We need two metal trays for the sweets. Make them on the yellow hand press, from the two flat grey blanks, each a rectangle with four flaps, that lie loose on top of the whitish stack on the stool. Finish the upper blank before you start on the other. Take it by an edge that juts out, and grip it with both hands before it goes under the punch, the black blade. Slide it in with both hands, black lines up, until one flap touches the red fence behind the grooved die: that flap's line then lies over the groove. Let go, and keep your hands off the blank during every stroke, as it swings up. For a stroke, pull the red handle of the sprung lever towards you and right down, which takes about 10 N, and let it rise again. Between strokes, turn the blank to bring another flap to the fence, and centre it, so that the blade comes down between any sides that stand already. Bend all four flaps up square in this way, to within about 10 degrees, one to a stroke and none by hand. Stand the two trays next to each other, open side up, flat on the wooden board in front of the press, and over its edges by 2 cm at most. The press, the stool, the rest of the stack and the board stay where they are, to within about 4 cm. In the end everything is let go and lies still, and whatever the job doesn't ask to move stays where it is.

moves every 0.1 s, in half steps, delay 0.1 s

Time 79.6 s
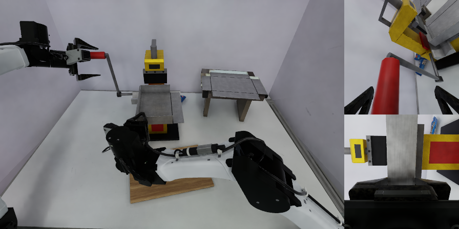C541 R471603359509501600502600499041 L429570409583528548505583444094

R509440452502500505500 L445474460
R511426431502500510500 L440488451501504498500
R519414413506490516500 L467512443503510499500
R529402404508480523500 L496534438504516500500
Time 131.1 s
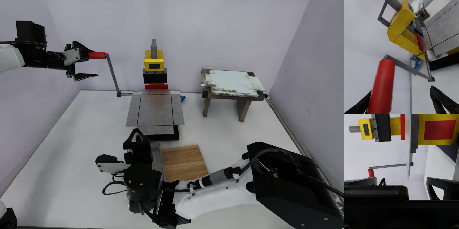C541 R470604334481496598497600504085 L429571405582531548507578438080

R503526503498502488500 L510448513538514503500
R497522501499496491500 L509446510539516501500
R491520501499492493500 L510446508539516501500
R489518500500490494500 L510446508539516501500
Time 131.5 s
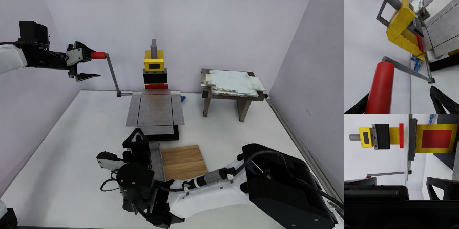C541 R471605336491497600500600503085 L430572406582532548507577437080

R489518500500490494500 L510448506538516503500
R491516501500492496500 L510452502532514500500
R494512500500494496500 L509464499526512500500
R496508498 L507478499518510499500
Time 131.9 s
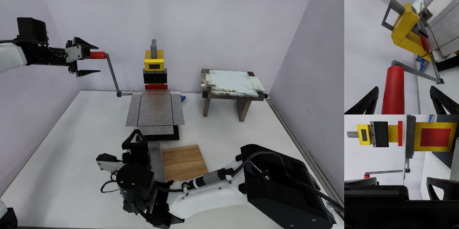C541 R471606336489497599501600503085 L431567407583528549505583444080

R500506500 L503488499509506499500
R502506501
R504504502
L497504501
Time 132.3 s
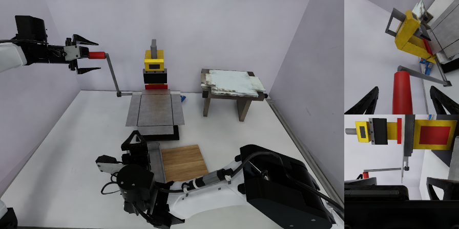C541 R470607336487497599502600503085 L432564407585523547503587451080

L497506503
L497504503
L497504503
L497504501
L497504501
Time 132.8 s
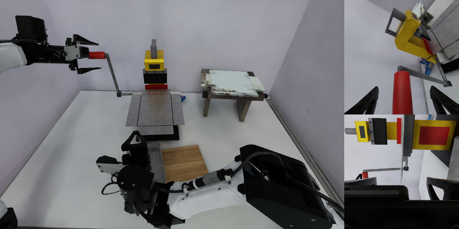C541 R470608336487498599503600503085 L432564407585523546503587451080

L498504499
L498504499
L498504499497498501460
L498502499497498501460
L497502501497498501460
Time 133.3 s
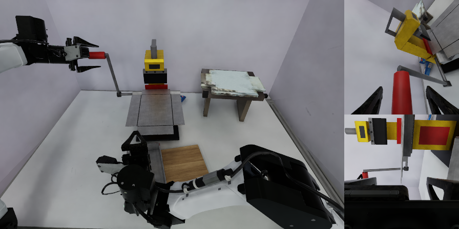C541 R470608336487498599503600503085 L432564407585524546503587451055

L497500501500498500460
L497498501502498501464
L498508499498498499476
L498506499498498499476
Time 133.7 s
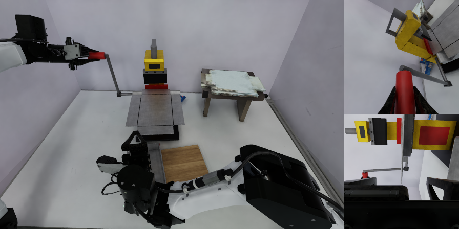C541 R470608336487498599503600503085 L432563407585523547503587451025

L498508499498498499476
L500512478
L501516457
L504530424494498500490
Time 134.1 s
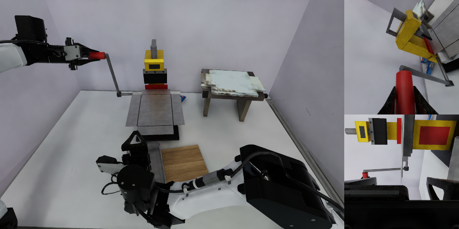C541 R470607336487498599503600503085 L432563407585523547503588453025

L506542403492498499490
L505550400494498500490
L503554408
L503556419
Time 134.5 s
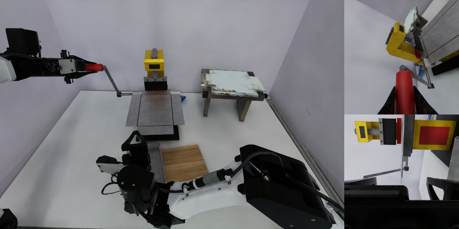C541 R470607336487498599503600503085 L433568393585523547503588452025

L504560424
L504572422
L504588413
L506616403487502499490
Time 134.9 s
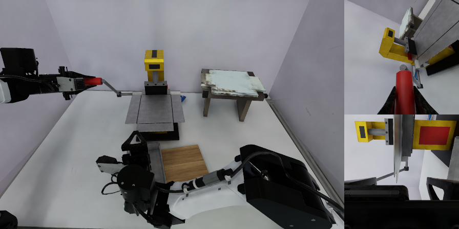C541 R470607336487498599503600503085 L434575383584522549503590456025

L505630405486504498490
L504642417488504497490
L505656426486506496490
L502660442484506498490
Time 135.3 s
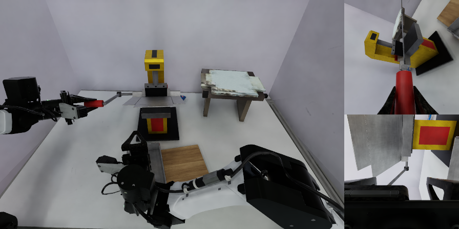C541 R470607336487498599503600503085 L434590371583521551503591458025

L502664453482506497490
L501662466477506497490
L501654477477506497490
L499614482479504498490
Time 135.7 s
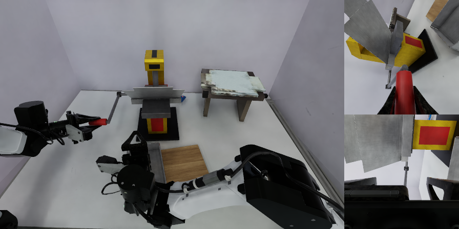C541 R470607336487498599503600503085 L435607367585517550503593464026

L500616478465498501490
L500614478454494501490
L498614480447490502490
L498614478445490501490
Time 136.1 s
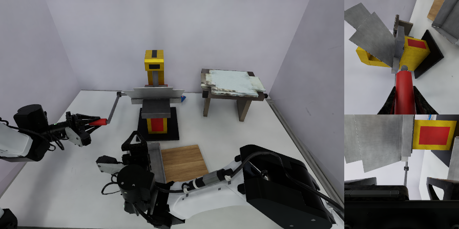C541 R470607336487498599503600503085 L435607366587510548502597476026

L498614478444490500490
L498614480444490500490
L498614478441490502490
L498614478441490502490
